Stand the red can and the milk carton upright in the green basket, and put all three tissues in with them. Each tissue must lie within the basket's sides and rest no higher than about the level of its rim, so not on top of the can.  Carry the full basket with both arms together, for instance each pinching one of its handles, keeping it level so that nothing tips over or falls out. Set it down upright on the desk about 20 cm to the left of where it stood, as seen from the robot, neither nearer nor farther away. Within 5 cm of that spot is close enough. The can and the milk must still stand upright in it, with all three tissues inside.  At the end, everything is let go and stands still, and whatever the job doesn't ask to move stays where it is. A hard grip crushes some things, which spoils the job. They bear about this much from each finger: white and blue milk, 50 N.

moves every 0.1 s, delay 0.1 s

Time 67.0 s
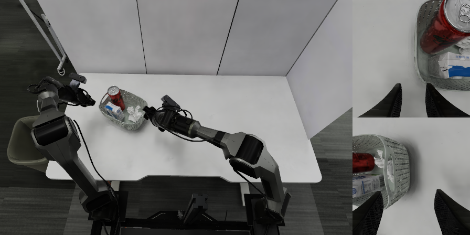C560 R475700364465579551573557462053 L406702387530589535588488455024

R497494498 L499497498
R496494499 L499497498
R497494499 L499497499
R498496499 L499498499
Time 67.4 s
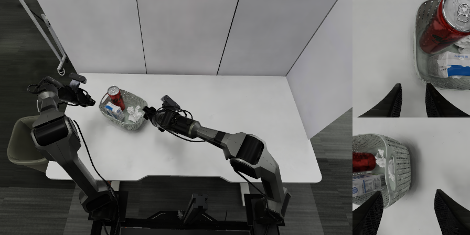C560 R475699363464578551572558462053 L406702387530589535588489454024

R499498500
hold
hold
hold
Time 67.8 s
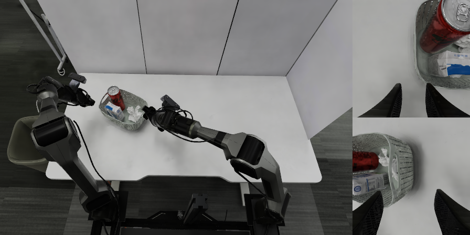C560 R474698363463578551572559463053 L406702387529589535588489454024

hold
hold
hold
hold
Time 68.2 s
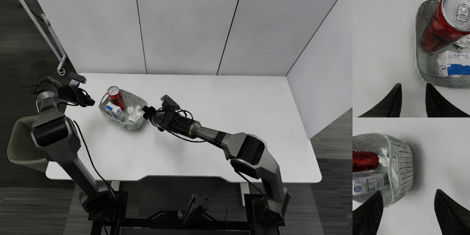C560 R474698363463578551572559463053 L406702387529589535588489454024

hold
hold
hold
hold
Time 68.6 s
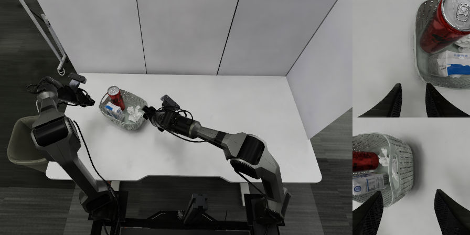C560 R474698363463578551572559463053 L406702387529589535588489454024

hold
hold
hold
hold
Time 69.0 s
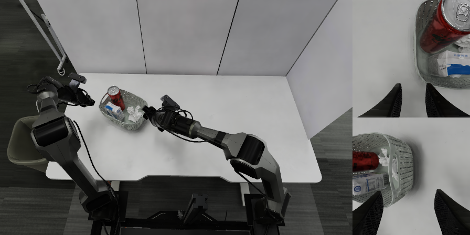C560 R474698363463578551572559463053 L406702387529589535588489454024

done
